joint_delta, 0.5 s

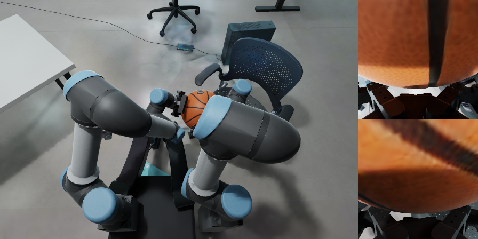R joints -206 -82 130 -138 -82 -94, 454 -284 662, 6 13 -99, 93 -38 0, 85. L joints -221 -59 120 -186 -94 72, 552 -74 653, 38 -42 -82, -80 29 -52, 85. Camera -123 -32 1622, 51 -2 -86, -3 -100 0

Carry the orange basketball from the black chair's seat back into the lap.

R522481509529513504500 L504464541510495492500
